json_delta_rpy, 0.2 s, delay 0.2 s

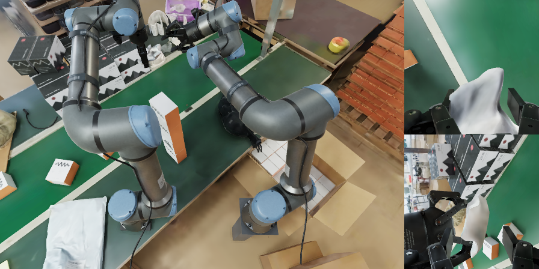R 616 122 465, 8 86 -50, -4 -49 -87, 59. L 594 234 392, -3 1 -100, 95 31 -2, 62. Camera -190 -45 1094, 50 2 -87, 1 -100 -2

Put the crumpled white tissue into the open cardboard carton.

{"right": {"position": {"x": 1.0, "y": 12.1, "z": -7.4}, "grip": 0.61}, "left": {"grip": 0.26}}
